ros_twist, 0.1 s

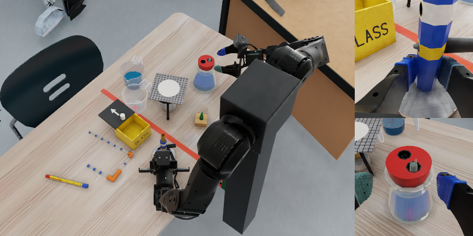R 300 -316 144, 83 43 -34, 46 -89 0, 70. L 256 57 35, 63 -75 -20, -77 -64 0, 22. Camera -186 544 1206, 35 -44 -83, -78 -63 1

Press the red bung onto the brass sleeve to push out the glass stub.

right_twist: {linear: {x: 0.000, y: 0.000, z: 0.000}, angular: {x: -0.02, y: 0.03, z: 0.00}}
right_gripper: {position: 0.078}
left_twist: {linear: {x: 0.000, y: 0.000, z: 0.000}, angular: {x: 0.00, y: 0.00, z: 0.00}}
left_gripper: {position: 0.000}
